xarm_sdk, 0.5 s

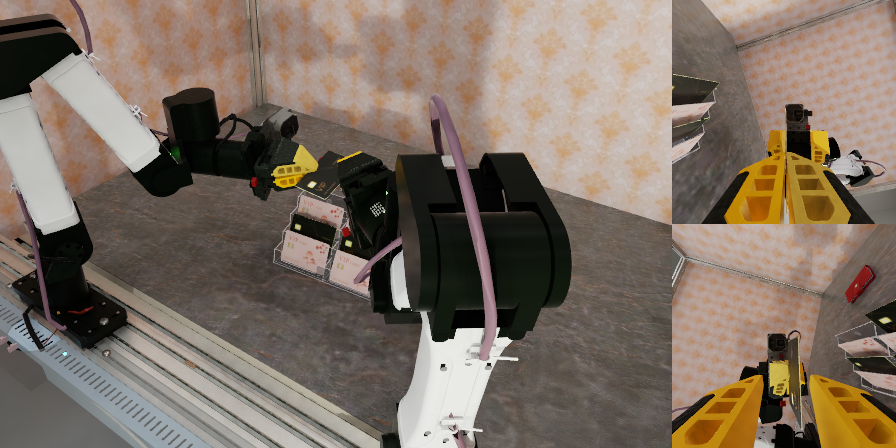R 271 -29 217, 56 83 6, 24 -9 -97, 40. L 276 49 206, 35 -94 3, -26 -7 96, 0. Camera -310 -408 617, 68 47 -57, 58 -82 0
right.set_servo_cartesian([271.3, -28.7, 216.5, -86.5, -14.6, -34.7])
right.set_gripper_position(364)
left.set_servo_cartesian([276.1, 48.5, 206.1, 88.4, -15.6, 20.9])
left.set_gripper_position(1)

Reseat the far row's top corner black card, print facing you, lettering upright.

right.set_servo_cartesian([284.5, -61.3, 215.1, -92.1, -41.2, -35.1])
right.set_gripper_position(366)
left.set_servo_cartesian([292.7, 57.0, 209.1, 105.1, -30.9, -1.3])
left.set_gripper_position(0)
